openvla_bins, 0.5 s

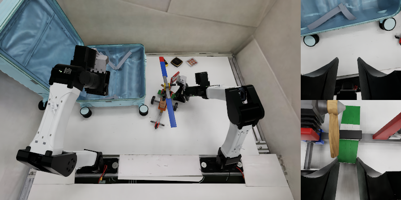R 153 -21 961, -85 5 53, 28 -81 52, 31. L -210 -37 693, 10 -1 99, 98 16 -10, 36. Camera 850, -1 -51 -86

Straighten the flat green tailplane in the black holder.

128 128 128 128 128 128 70 128 128 128 128 128 128 96
